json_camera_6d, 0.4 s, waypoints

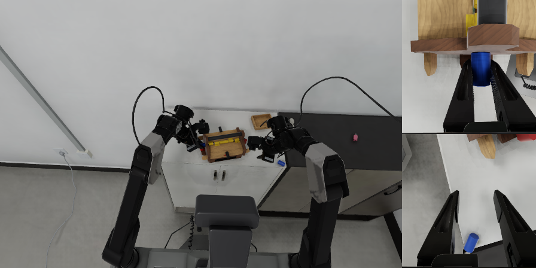R 251 81 965, -29 29 91, 22 -91 36, 38. L 1 49 998, 58 37 72, 19 80 -57, 18. Camera 927, 0 -56 -83
{"right": {"position": [0.251, 0.081, 0.965], "rotation": [-0.931, -0.302, -0.206, 0.216, -0.909, 0.356], "gripper": 0.038}, "left": {"position": [0.001, 0.049, 0.998], "rotation": [0.791, -0.468, -0.394, 0.191, 0.801, -0.567], "gripper": 0.018}}

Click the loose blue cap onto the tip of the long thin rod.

{"right": {"position": [0.347, 0.098, 0.979], "rotation": [-0.859, -0.454, 0.238, 0.511, -0.722, 0.466], "gripper": 0.038}, "left": {"position": [0.001, 0.049, 0.998], "rotation": [0.790, -0.469, -0.394, 0.191, 0.800, -0.569], "gripper": 0.006}}
